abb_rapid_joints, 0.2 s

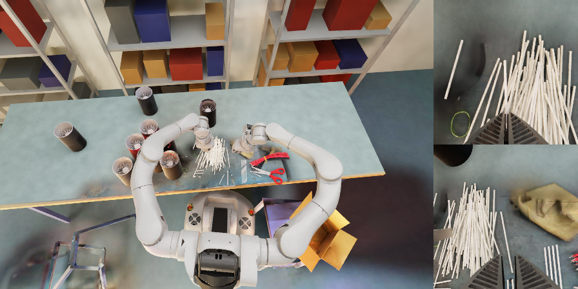R joints 22 -43 -114 -97 167 -31 -51, 554 -64 136, 21 25 -94, -1 -97 -26, 15. L joints -14 24 121 -66 -168 42 50, 597 105 43, 13 -5 -99, 5 -100 6, 1. Camera -99 10 1364, 49 3 -87, 7 -100 1
T_ROB_R: MoveAbsJ [22.2,-43.3,-114.2,-97.5,167.3,-31.1,-50.6], vmax, fine, tool0;
T_ROB_R: g_MoveTo 14.6;
T_ROB_L: MoveAbsJ [-14.2,24.4,120.7,-66.1,-167.8,41.7,50.3], vmax, fine, tool0;
T_ROB_L: g_MoveTo 1.5;

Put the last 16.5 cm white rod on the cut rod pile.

T_ROB_R: g_MoveTo 16.1;
T_ROB_L: MoveAbsJ [-13.4,22.7,120.4,-63.9,-166.8,43.3,49.1], vmax, fine, tool0;
T_ROB_L: g_MoveTo 0.0;
